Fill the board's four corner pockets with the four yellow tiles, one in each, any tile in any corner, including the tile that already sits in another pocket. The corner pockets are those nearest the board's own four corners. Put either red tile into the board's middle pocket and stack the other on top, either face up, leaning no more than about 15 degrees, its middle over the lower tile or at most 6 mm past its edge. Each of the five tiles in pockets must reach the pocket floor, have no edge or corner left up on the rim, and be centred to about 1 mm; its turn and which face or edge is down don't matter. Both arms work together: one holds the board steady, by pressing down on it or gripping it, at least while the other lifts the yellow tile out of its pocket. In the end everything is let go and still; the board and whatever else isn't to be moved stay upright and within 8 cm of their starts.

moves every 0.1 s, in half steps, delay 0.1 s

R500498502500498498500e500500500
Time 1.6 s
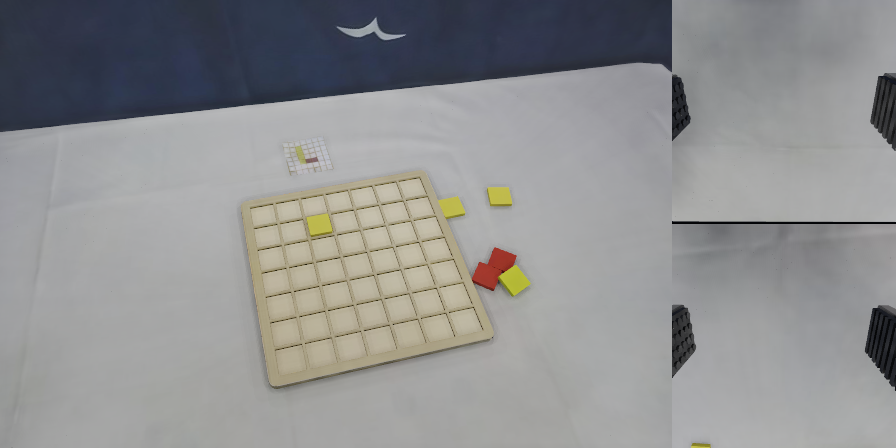C555 R607605332499600496514497401081e587570286 L400601282500600502480498598082e430579252

R498496510505494497500e502502498 L496500497
R492492521509488493500e505504497 L496502497
R485488530512480490500e507506497
R475486538515474486500e509508495
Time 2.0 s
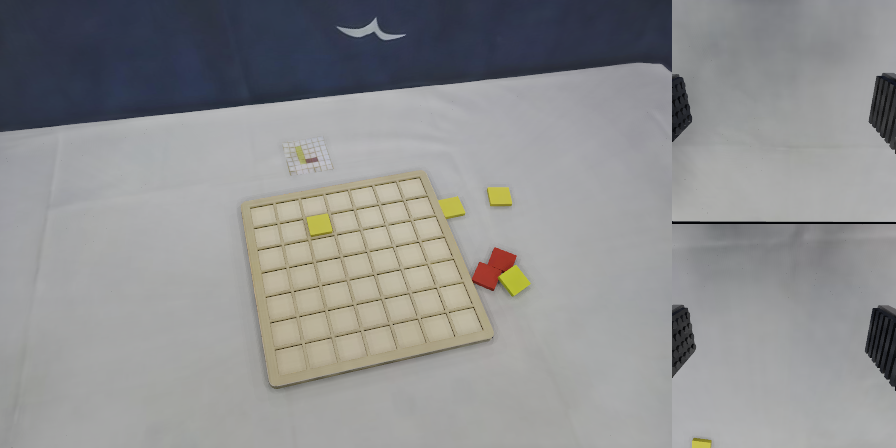C555 R605604335502600501521500402081e587570285 L400601282500600503480498598081e430579252

R465484541517468485500e509508493
R452482541517464485500e509510493
R440482541519460483500e512510492
R427486534519454483500e514512490
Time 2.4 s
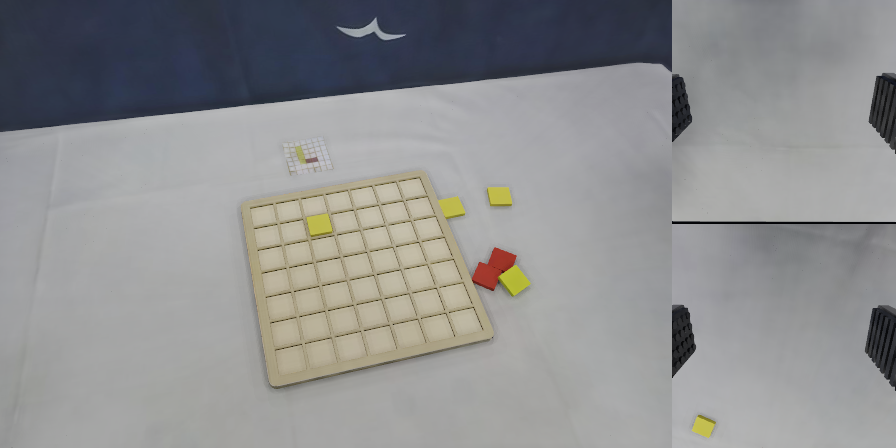C555 R595600345511598516545509411081e588572284 L400601282500600503480498598081e430579252

R415490522519452485500e516514491
R403496512519450485500e516514489
R397504497517448485500e518514489
R390514479513446484500e518512489
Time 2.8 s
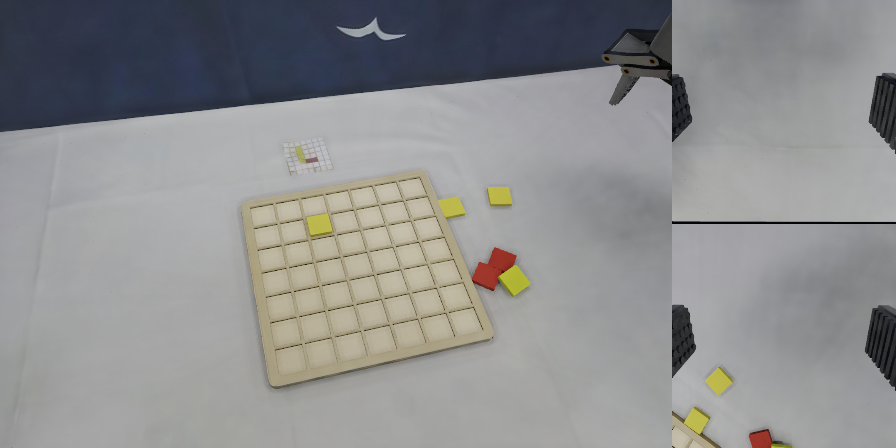C555 R574598349512593534576514436081e591575281 L400601282500600503480498598081e430579252

R391522463511446486500e518512491
R397530448508448489500e522512490
R404538433506448489500e522512492
R416544423504450489500e522510492
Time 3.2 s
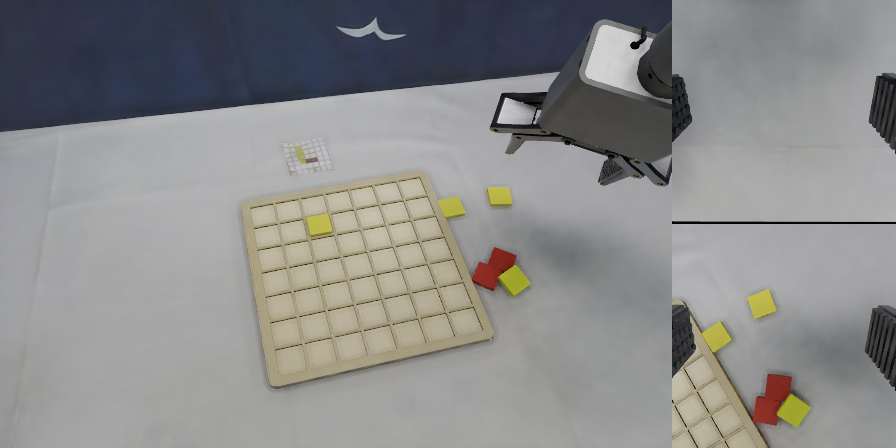C555 R550603340504589545596510472081e595578279 L400601282500600503480498598081e430579252

R427548417500454490500e519510493
R443548415497460491500e517508493
R457546418497464491500e517508493
R470542426497468491500e517506495
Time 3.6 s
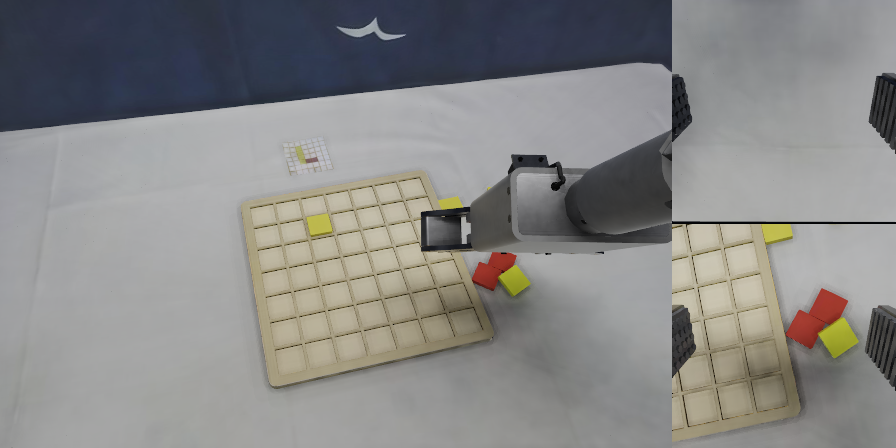C555 R534612323494589545600504506081e598579278 L400601282500600503480498598081e430579252

R481536436497474493500e515504496
R488528453497482495500e513504498
R496516473498490498500e506502499
R501506492e506502499
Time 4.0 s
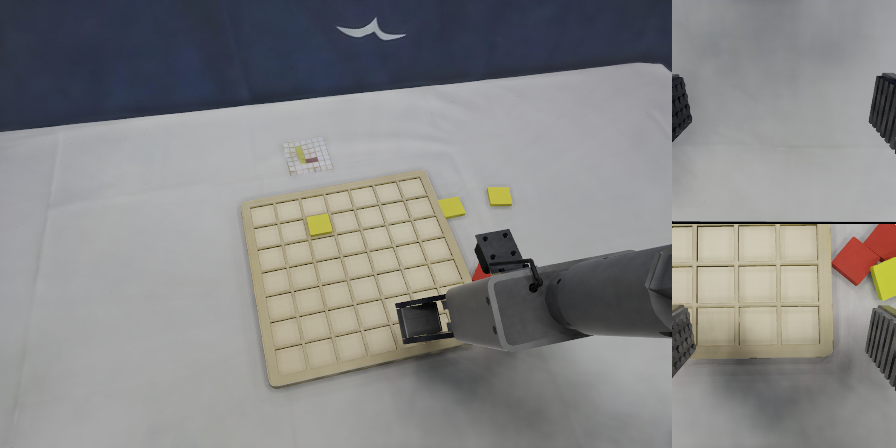C555 R529619310490590542597500522081e600580277 L400601282500600503480498598081e430579252

R504502499
R504502501
R504502501
hold
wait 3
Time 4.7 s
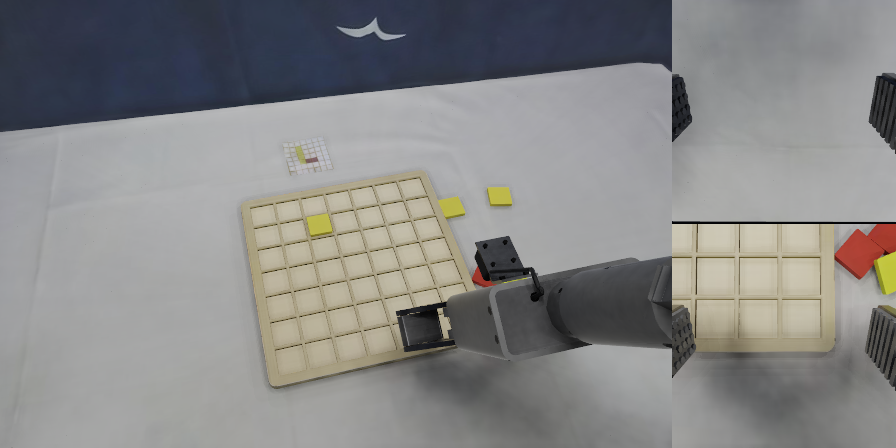C555 R529619310490590542597500523081e601580277 L400601282500600503480498598081e430578252

hold
L501498504500504500500e500500500
L505496519502514502500e501496504
L510494538505526505500e503494507
L517490556507538507500e502490511
L526486571507550507500e504486515
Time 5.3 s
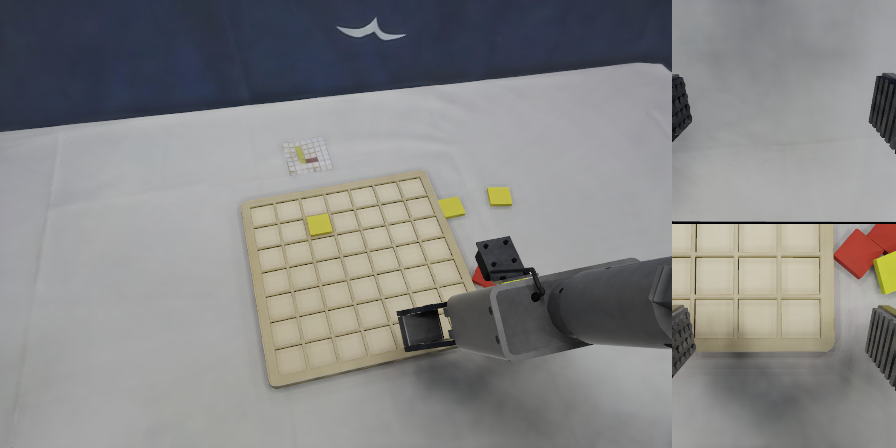C555 R529620310490590542597500523081e601580277 L401600288498600505493495600081e430578253

L538482584509562510500e505482519
L551482594508570512500e507480519
L566484599508576512500e506478521
L584484600508584512500e508476524
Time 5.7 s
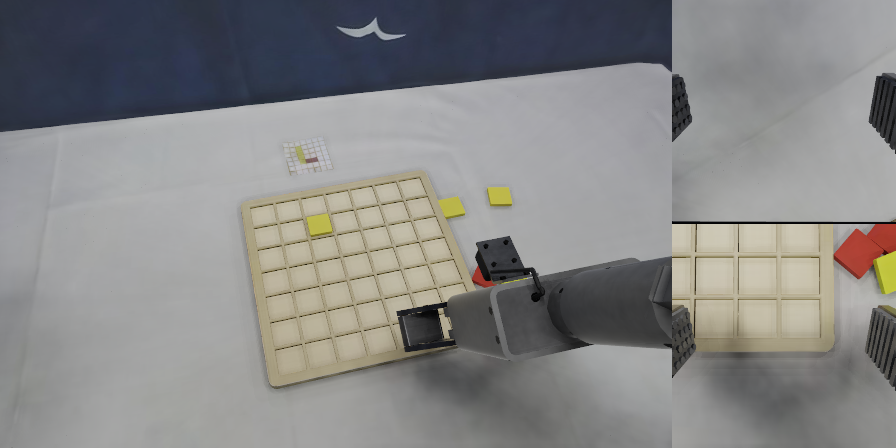C555 R529620310490590542597500523081e601580277 L411597307495599513543490590081e431574257

L597486596506586513500e510472526
L613492588504590513500e512470526
L623500576502592513500e512468526
L629506565502592513500e512466524
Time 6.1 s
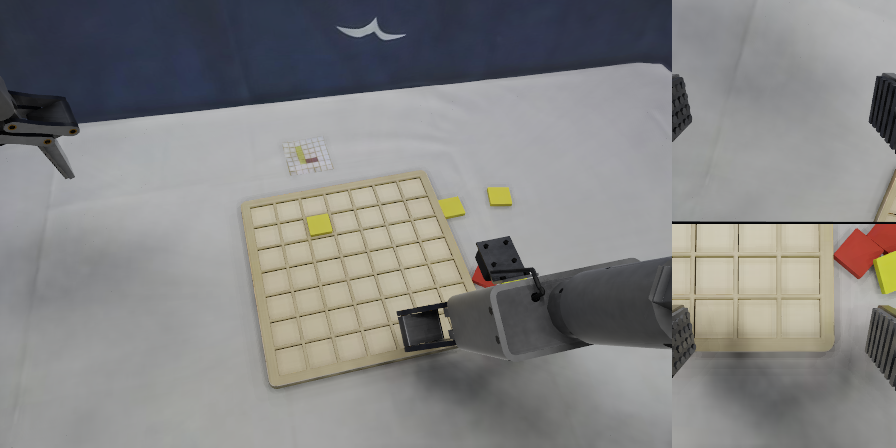C555 R529620310490590542597500523081e601580277 L434595328498598520591494541081e433568262

L630514548500590510500e514466525
L628522534496586510500e516464525
L620528522496580510500e516462525
L608534510497576508500e515464521
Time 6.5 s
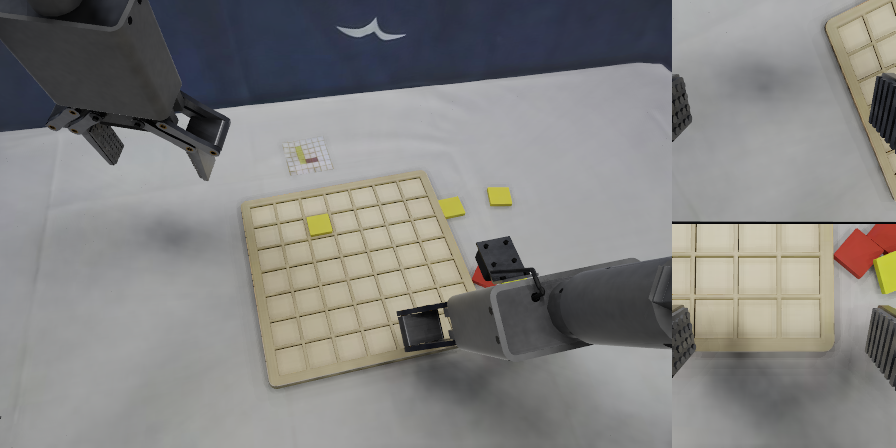C555 R529620310490590542597500523081e601580277 L463599337505598519596501474081e436561267

L595540502495572505500e515464521
L584542498493564505500e517464519
L567538497493556503500e517462517
L555536497496550501500e516466515
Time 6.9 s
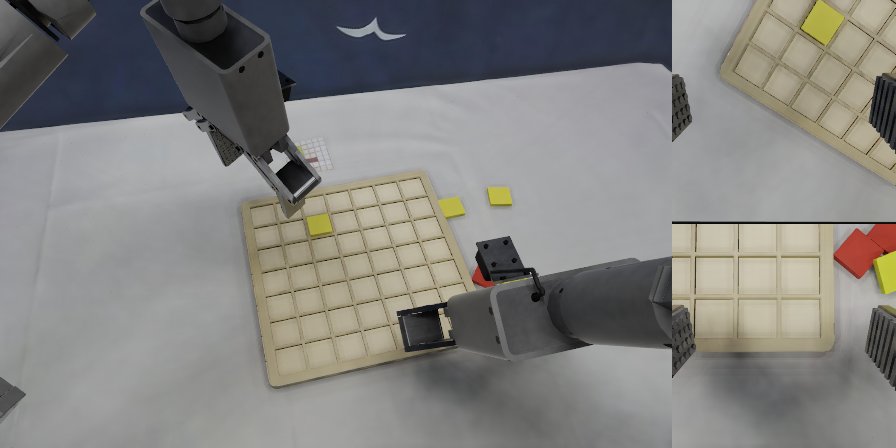C555 R529620310490590542597500523081e601580277 L484608337510599511569501428081e439553271

L545534500498544500500e514470513
L534530504498538500500e514470511
L523526506498532500500e514472511
L516520511500526498500e511476508
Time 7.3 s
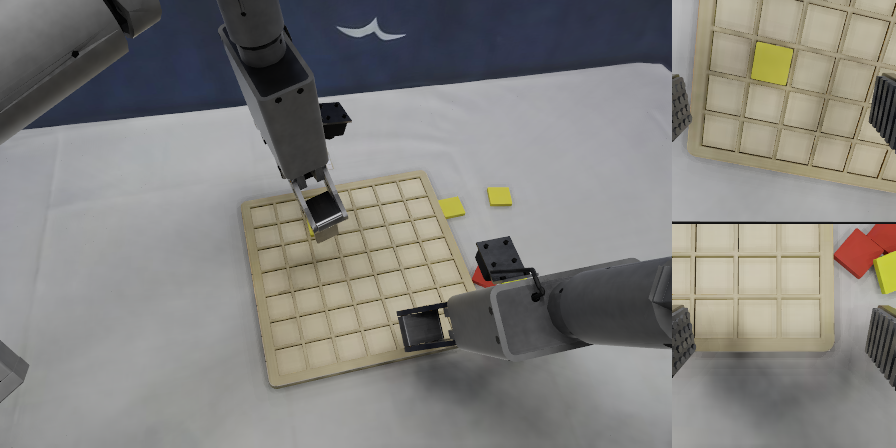C555 R529620310490590542597500523081e601580277 L494616337513599504541499409081e443546274

L512516514502520498500e509480508
L508512514502516498500e507484505
L504508513504512499500e506486503
L502504511502508500500e504490503
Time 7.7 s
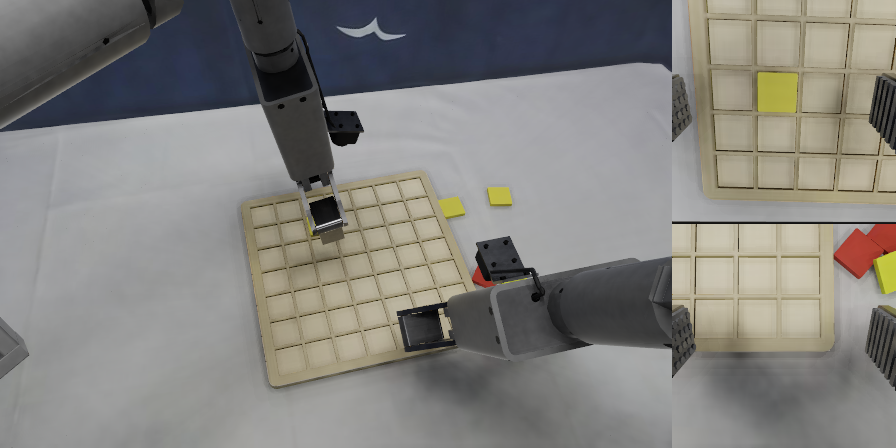C555 R529620310490590542597500523081e601580277 L497619339516599504527499404081e445542275

L499502506e506492501
Le498500500
hold
hold
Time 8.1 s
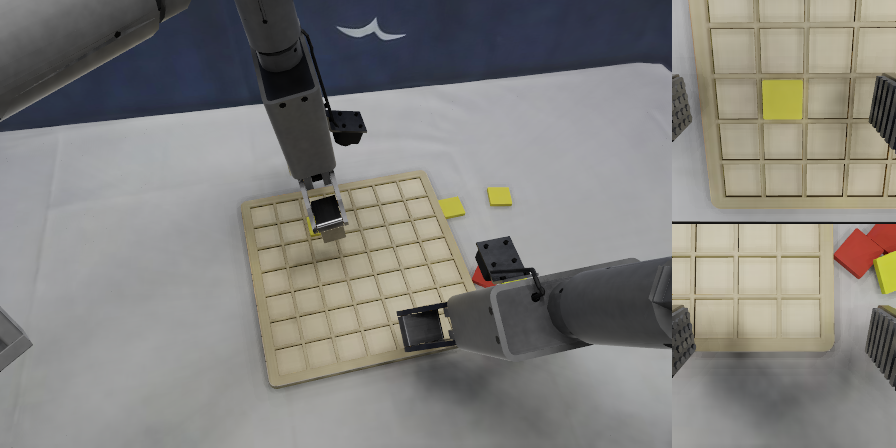C555 R529620310490590542597500523081e601580277 L497619340516599503524499403081e446540276

hold
hold
R498506500500500500462 L500500500502500500460
R498512498500500500462 L500500500502500500460
R500510498498500500470 L500502500500500500469
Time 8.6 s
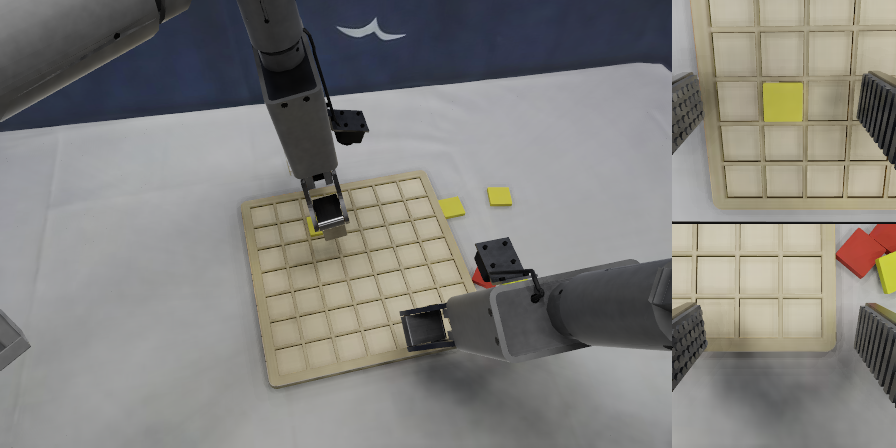C555 R529620310489590542597501523063e602580277 L498619340516599504524500403063e446540276

R500510498498500500490e510486522 L498506500500500500489
R500510498500500500506e514484527 L498506498500500500506
R502508502500498500505 L498508498
R500506500 L498506500
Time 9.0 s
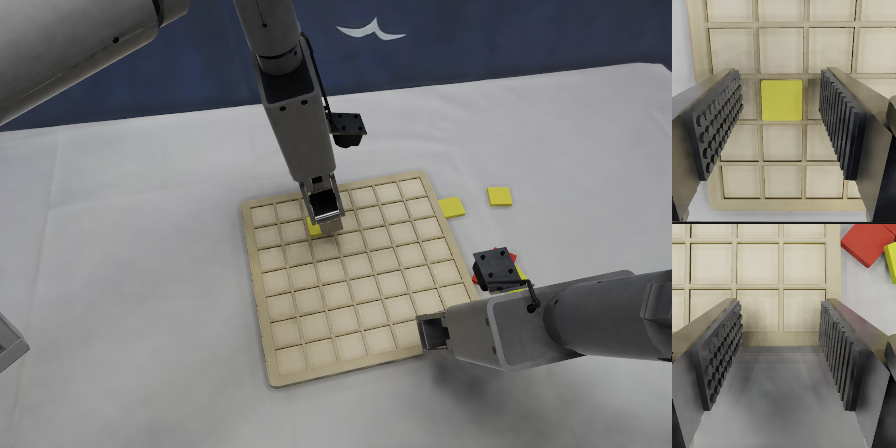C555 R529622309489591541597501524040e603579279 L497620340516599503524499403039e446541276

R500506500 L498506500e487494504
R500506500e505488517 L498508500e485494504
R500504500e505484521 L491508503
R502504502 L498506498
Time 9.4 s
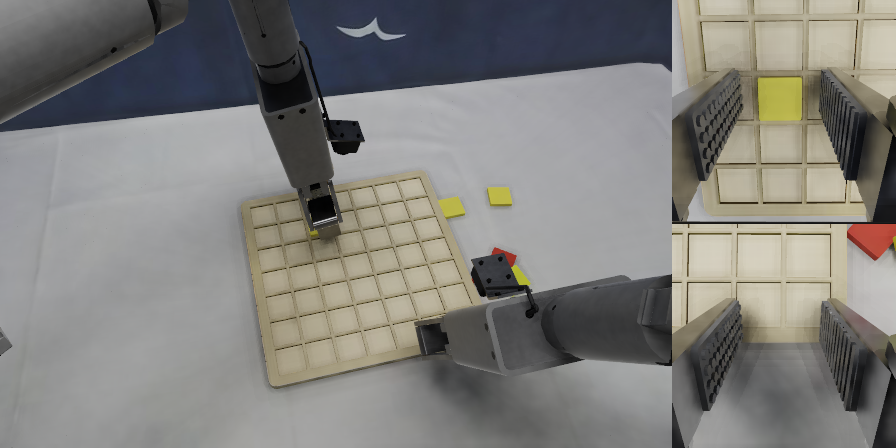C555 R529624309489591540597501524041e604578281 L497622340516599503524499403039e445540276

L500504498
L500506500
R500502500e502488514 L500506500
Re503486517 L500506498
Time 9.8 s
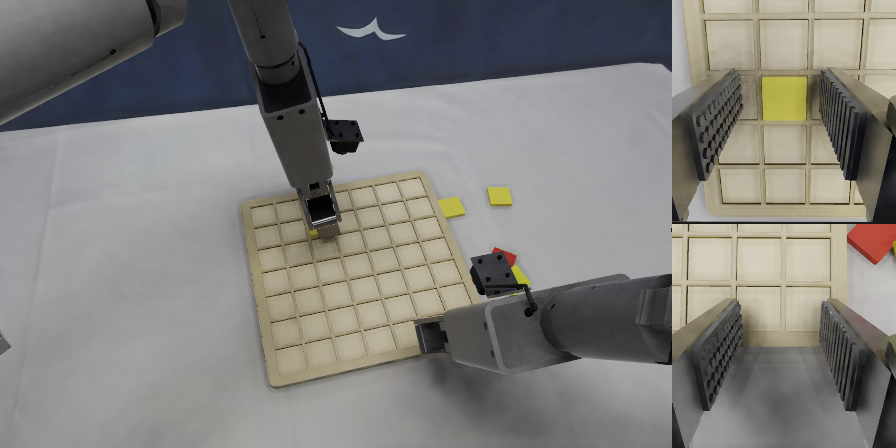C555 R529624309489591540597501524041e605577282 L497622340516599504524500403039e444540276

R502502502 L500506498
L500506500e489494504
Le489492504
R500504500 L496504499
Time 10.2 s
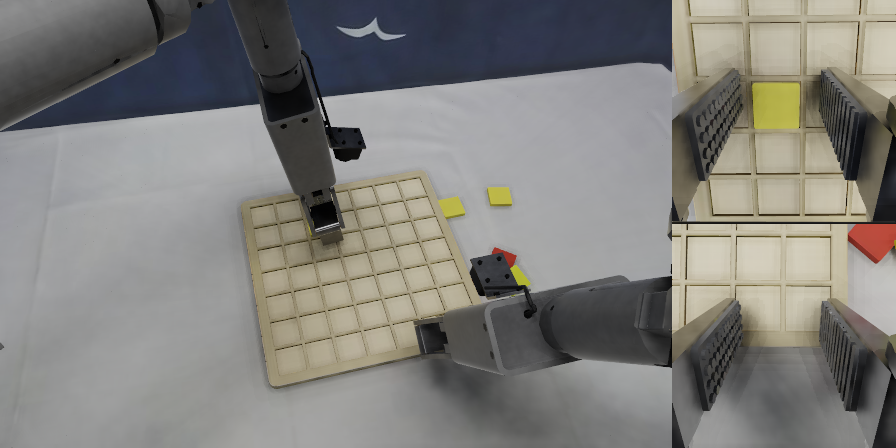C555 R529624309489591541597501524041e605576283 L497624339516599503524499403039e444540276

R500506500e503484519 L498504500
R500504500e501484518 L500506498
R500502502
R500504500
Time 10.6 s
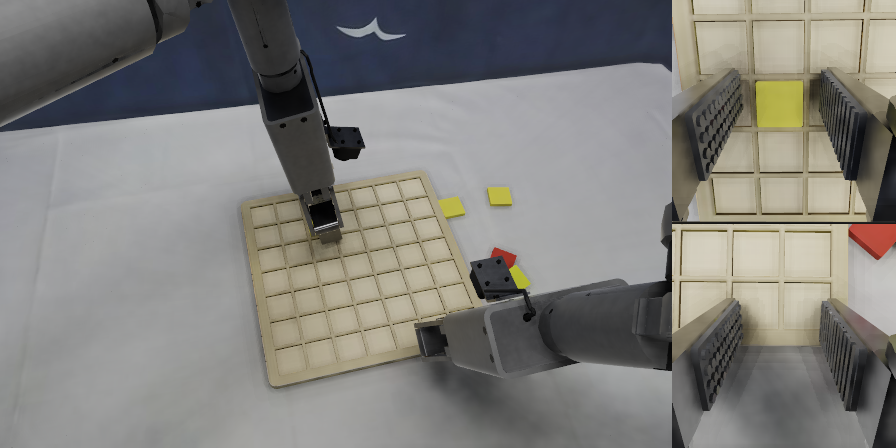C555 R529625309489591540597501524041e606575285 L497624340516599503524499403039e444540276

R500504500
R500504500
Re500490510 Le491494505
Re500490510 Le491492505
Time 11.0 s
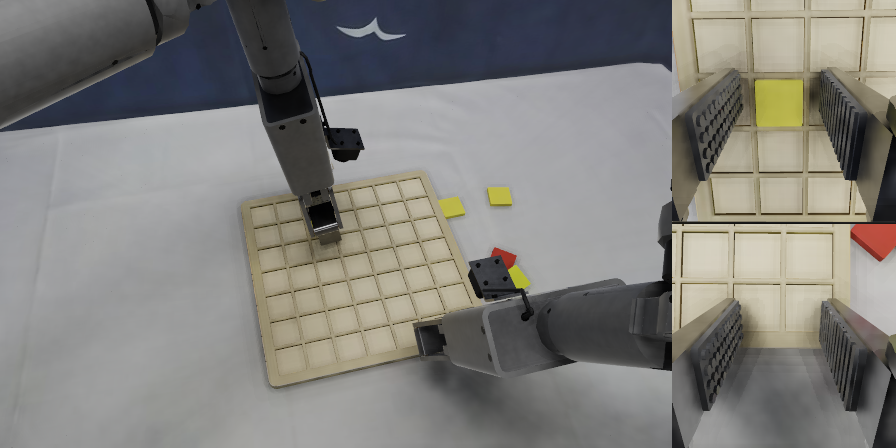C555 R529626309489591541597501524041e606575285 L497625339516599503524499403039e444540276

L494500501
hold
hold
hold
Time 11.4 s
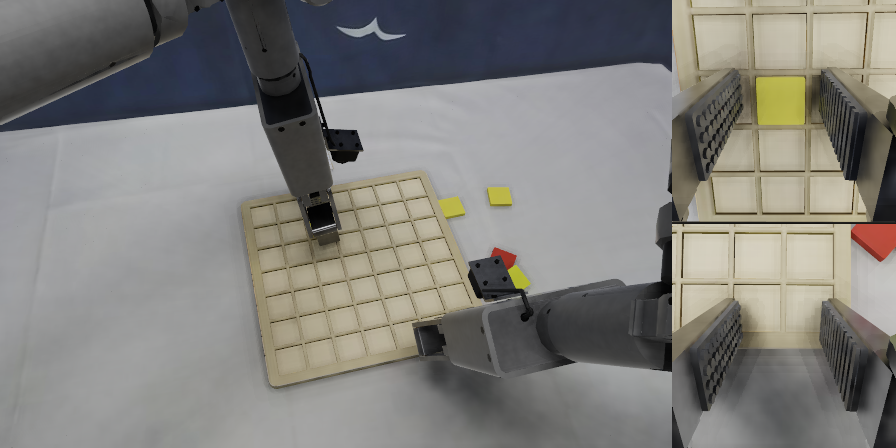C555 R529626309489591541597501524041e606574286 L497625340515599504524500403039e443539277

hold
L500498500
hold
hold
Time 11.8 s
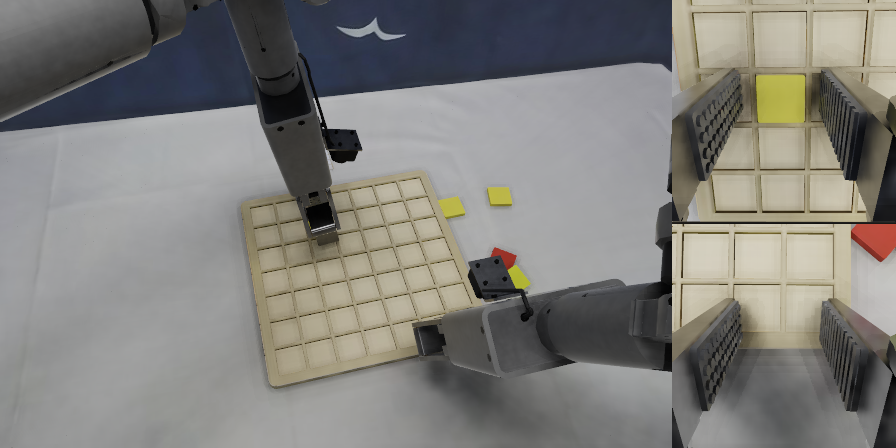C555 R529626309489591541597501524041e606574287 L496625340515599504524500403039e443539277

hold
hold
hold
L500498500
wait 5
L502500500500500500495
L500500500500500500495
L500498500500502500495
L500500500500500500495
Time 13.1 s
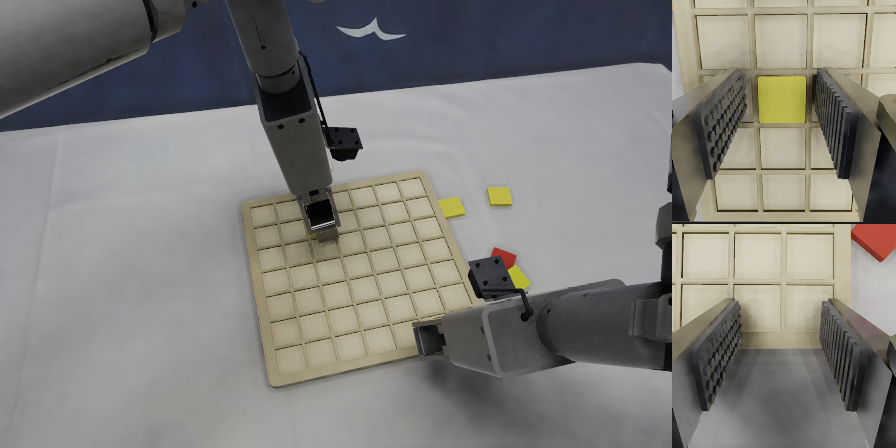C555 R529626309489591541597501524041e606574287 L497624340515599504524500403035e443539277

L502500500502500500495
L498500500500500500495
L498500500500500500495
L502500500500500500495
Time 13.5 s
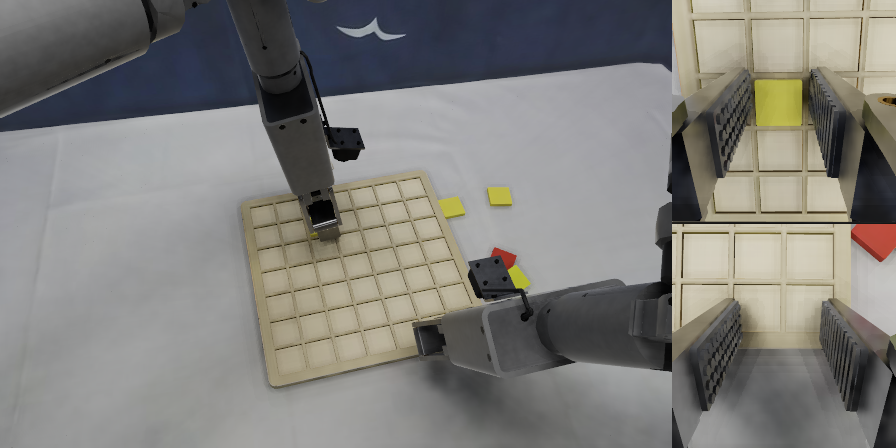C555 R529626309489591541597501524041e606574287 L497624340516599504524500403029e443539277

L500500500500500500495
L500500500500500500495
L500500500500500500495
L500500500500500500495
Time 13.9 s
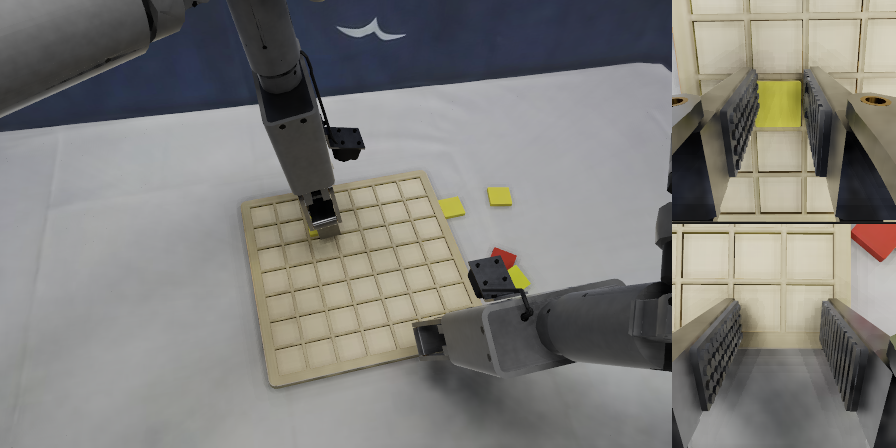C555 R529626309489591541597501524041e606574287 L497624339516599504524500403021e443539277

L500500500500500500495
L500500500500500500495
L500500500500500500495
L500500500500500500495
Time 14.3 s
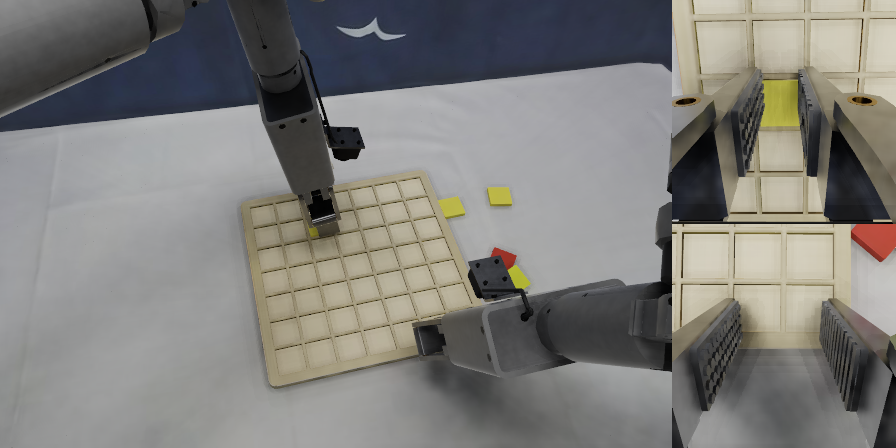C555 R529626309489591541597501524041e606574287 L497624340516599504524500403017e443539277

L500500500500500500495
L500492500500500500508
L500484500500500500495
L500480500500500500495
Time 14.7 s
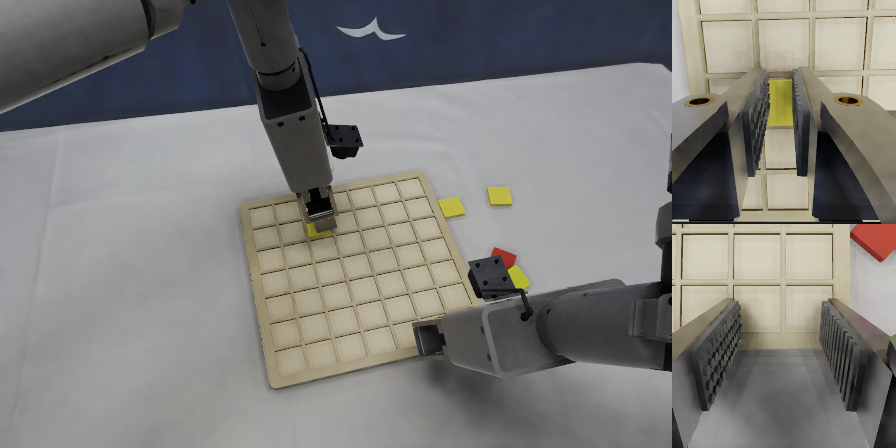C555 R529626309489591541597501524041e606574287 L496623340515599504524500403011e442538277

L502478502500500500495
L500500500500500500495
L500500500
L500496500
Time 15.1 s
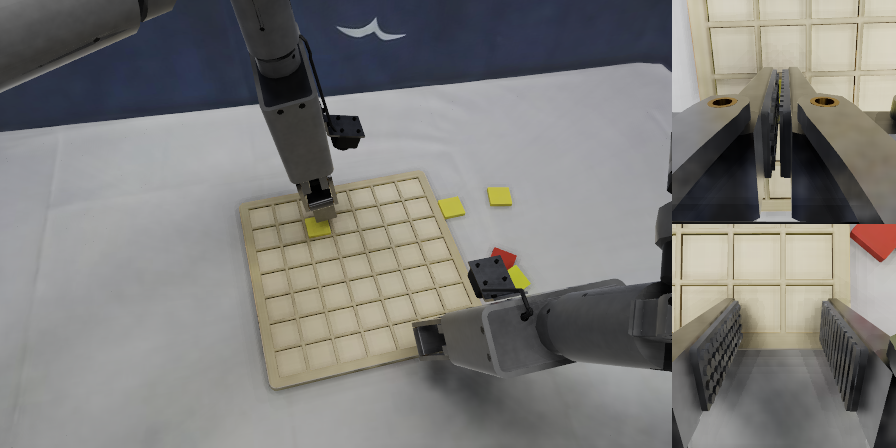C555 R529626309489591541597501524041e606574287 L497621340515599504523500403001e442537278

hold
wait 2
L500498500
L500496500
L500498500500500500540
